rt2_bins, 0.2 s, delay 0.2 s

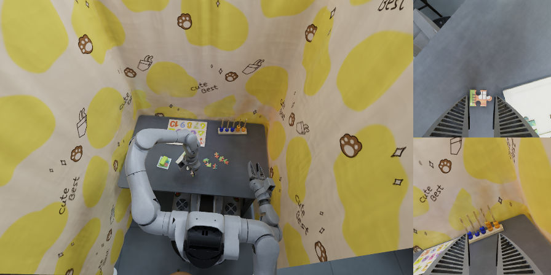R 426 -262 212, 97 16 -17, 7 -91 -41, 47. L 430 112 29, -1 0 -100, 73 68 -1, 41. Camera -159 3 1384, 54 2 -84, 8 -100 2

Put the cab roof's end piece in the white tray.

0 128 128 128 128 128 128 154 128 128 127 128 128 128 167
